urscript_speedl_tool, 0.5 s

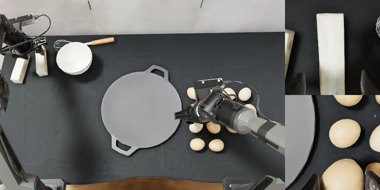R 165 772 248, 1 98 21, 99 -3 10, 43. L -421 789 498, 5 98 19, 98 -9 20, 55. Camera 866, -2 92 38, 100 2 0

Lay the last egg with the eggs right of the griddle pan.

speedl(in_tool([-0.027, 0.275, 0.028, -0.27, 0.08, 1.30]), a=5) # right
rq_move(160) # right
speedl(in_tool([0.000, 0.000, 0.000, 0.00, 0.00, 0.00]), a=5) # left
rq_move(113) # left
